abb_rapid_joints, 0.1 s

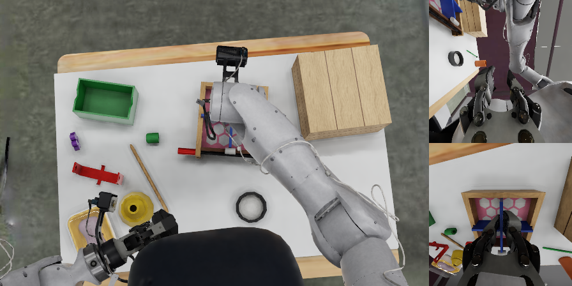R joints -44 -85 42 -59 -54 45 66, 498 -77 65, 26 -2 -97, -14 -99 -2, 6. L joints 61 -28 2 -105 -25 -46 7, 225 77 219, 42 -91 0, 0 0 100, 25. Camera 186 -9 1345, 17 -1 -99, -8 -100 0
T_ROB_R: MoveAbsJ [-43.7,-84.7,42.0,-58.9,-53.5,45.1,65.9], vmax, fine, tool0;
T_ROB_R: g_MoveTo 6.0;
T_ROB_L: MoveAbsJ [60.9,-28.0,1.6,-104.9,-25.2,-46.2,7.3], vmax, fine, tool0;
T_ROB_L: g_MoveTo 24.6;

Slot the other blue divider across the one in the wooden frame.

T_ROB_R: MoveAbsJ [-44.6,-85.8,44.1,-57.8,-55.8,43.6,65.6], vmax, fine, tool0;
T_ROB_R: g_MoveTo 0.0;
T_ROB_L: g_MoveTo 24.5;
